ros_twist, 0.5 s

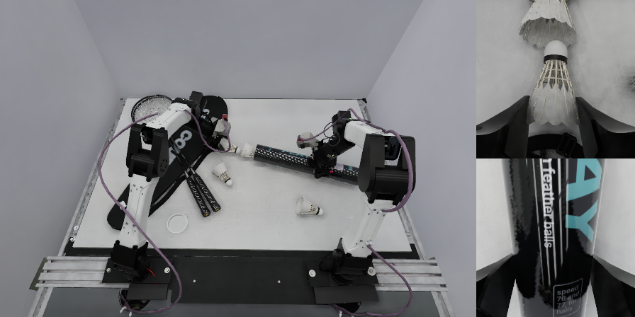R 367 -296 29, 11 42 -90, 97 -25 0, 68. L 468 60 47, -10 -80 -60, -94 27 -20, 49. Camera -163 -7 854, 57 1 -82, 1 -100 -1

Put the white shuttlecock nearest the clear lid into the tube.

right_twist: {linear: {x: 0.000, y: 0.000, z: 0.000}, angular: {x: 0.00, y: 0.00, z: 0.00}}
right_gripper: {position: 0.040}
left_twist: {linear: {x: -0.007, y: -0.062, z: 0.005}, angular: {x: 0.00, y: 0.00, z: -0.03}}
left_gripper: {position: 0.037}
